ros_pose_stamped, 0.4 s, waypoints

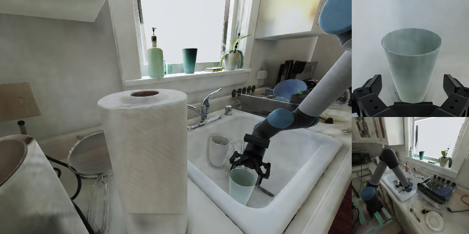R 404 161 89, -24 89 -38, 97 26 0, 85. Camera 210 612 521, 76 -53 -38, -58 -82 -2
pose: {position: {x: 0.4044, y: 0.1612, z: 0.0887}, orientation: {x: -0.506, y: -0.659, z: -0.339, w: 0.441}}
gripper: {position: 0.0848}

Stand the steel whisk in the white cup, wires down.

pose: {position: {x: 0.4065, y: 0.1350, z: 0.0997}, orientation: {x: -0.511, y: -0.675, z: -0.325, w: 0.421}}
gripper: {position: 0.0850}
